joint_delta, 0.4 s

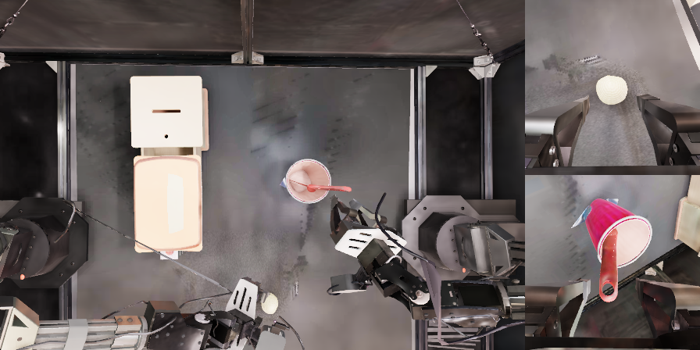R joints 10 -21 42 -43 63 -40, 96 -185 183, 56 29 -77, 22 85 47, 45. L joints -17 20 15 1 22 -3, -144 -32 66, -14 -50 -85, -96 29 -1, 52. Camera 148 0 826, 0 -4 -100, 0 -100 4

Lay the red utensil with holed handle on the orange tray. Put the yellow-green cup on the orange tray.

R445533529482426506501 L501559468498471500501
